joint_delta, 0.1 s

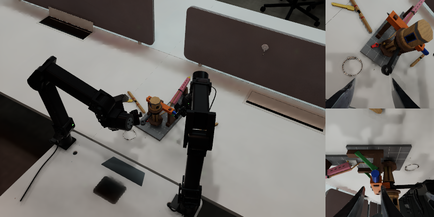R joints 23 93 78 -54 -24 124, 310 -91 140, 9 50 -86, -99 12 -3, 25. L joints -82 83 59 -55 -45 -111, 158 50 134, 68 -4 -73, 40 -81 42, 56. Camera -491 -472 1125, 58 33 -74, 50 -86 0

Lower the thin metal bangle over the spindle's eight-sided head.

R496493497488499489501 L575500544435627392508
